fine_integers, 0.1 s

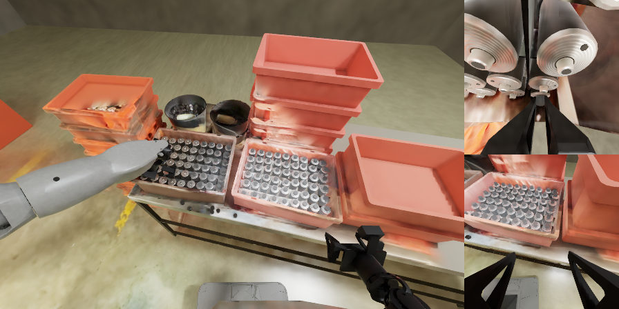R 282 -276 166, 80 -3 -60, -3 -100 1, 89. L 543 428 96, 2 57 -82, -100 3 0, 14. Base. Camera 159 60 743, 60 0 -80, 0 -100 0
28221,-27575,16639,27898,-314,14043,8932,54284,42778,9640,-18425,18928,5778,1449,0,0,0

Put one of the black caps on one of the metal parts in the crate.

28220,-27573,16639,27901,-338,14035,8931,54232,42887,9630,-18425,18928,5778,795,-11,2,-2
